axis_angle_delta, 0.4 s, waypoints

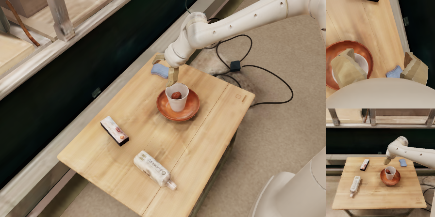R 715 -81 240, 48 12 -87, 85 -33 42, 143. Camera 278 620 1045, 32 -53 -78, -85 -52 0

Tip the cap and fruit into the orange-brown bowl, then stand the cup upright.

position: -5.3 -2.5 -1.6; rotation: 0.97 -0.25 -0.09 24.9
